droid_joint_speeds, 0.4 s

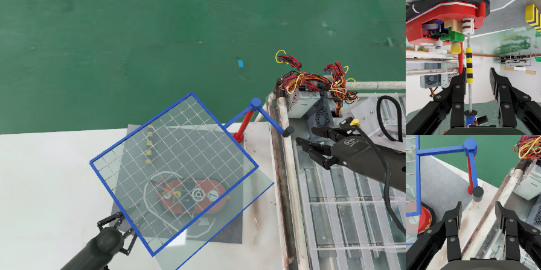R joints 132 -48 -89 45 -72 -69 60, 651 -241 379, 54 35 -77, 55 -83 0, 45. L joints -71 32 102 -82 -61 30 -88, 481 175 157, 71 -56 -43, 62 79 1, 31. Camera 447 23 918, 34 -3 -94, 3 -100 4

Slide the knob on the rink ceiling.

[0.00, 0.00, 0.00, 0.00, 0.00, 0.00, 0.00, 0.55, -0.02, -0.08, 0.10, 0.03, 0.13, 0.15, -0.15, 0.68]
